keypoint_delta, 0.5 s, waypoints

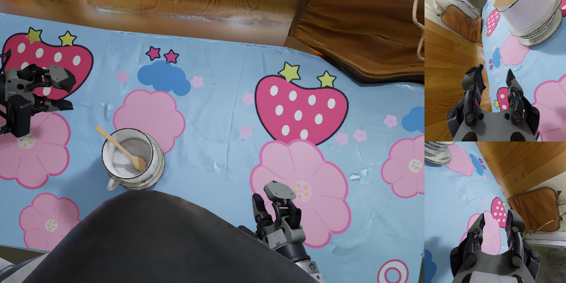R 100 917 77, -29 29 91, 56 -72 41, 46. L -277 914 266, 92 39 5, -26 71 -65, 46. Camera 1053, 0 98 18, 100 0 0

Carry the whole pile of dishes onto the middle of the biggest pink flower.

R427537518468508464395533448 L507543482492496478494521408
